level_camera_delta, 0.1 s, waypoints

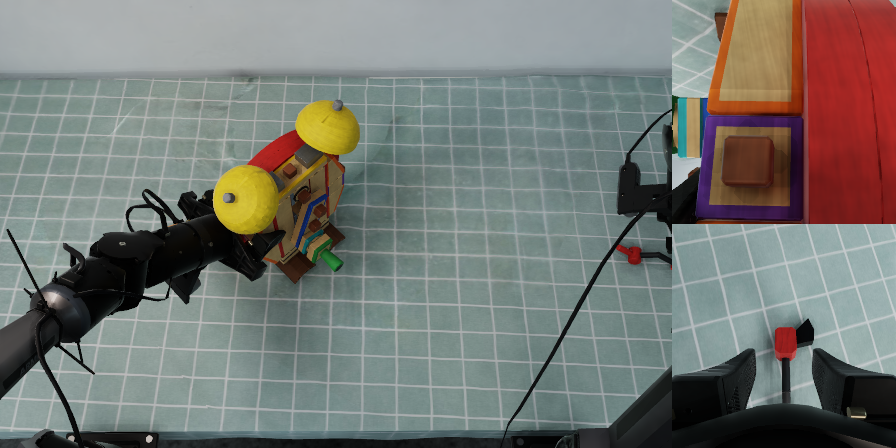R 503 789 309, 38 89 -25, -30 -13 -94, 45. L -106 720 317, 55 64 53, -70 1 72, 61. Camera 852, 0 92 40, 100 0 0

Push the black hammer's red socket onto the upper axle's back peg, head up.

R501503500500500500501 L500500500500500500459
